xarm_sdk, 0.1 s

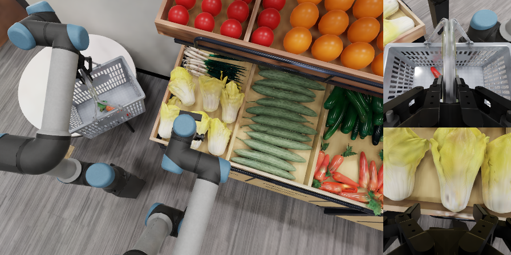R 342 -48 372, 16 5 -99, 28 -96 0, 81. L 323 440 502, -26 -42 -87, -85 52 1, 18. Camera 94 -199 1331, 29 16 -94, 48 -88 0
right.set_servo_cartesian([341.6, -48.3, 371.6, -179.8, -9.4, 16.2])
right.set_gripper_position(808)
left.set_servo_cartesian([323.2, 439.6, 502.2, 179.7, -29.9, -121.2])
left.set_gripper_position(175)

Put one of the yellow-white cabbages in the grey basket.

right.set_servo_cartesian([340.1, -54.0, 365.5, -180.2, -9.8, 15.7])
right.set_gripper_position(810)
left.set_servo_cartesian([323.1, 439.7, 502.2, 179.7, -29.9, -121.2])
left.set_gripper_position(3)
